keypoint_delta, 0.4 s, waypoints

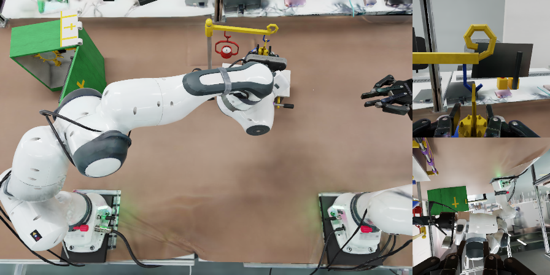R 471 679 345, -97 21 -10, 7 -14 -99, 24. L 189 748 585, 16 19 97, 99 0 -16, 36. Camera 1051, -2 95 32, 100 2 0

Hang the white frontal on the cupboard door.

R500500500500499495500501504 L492490453496502501505502499
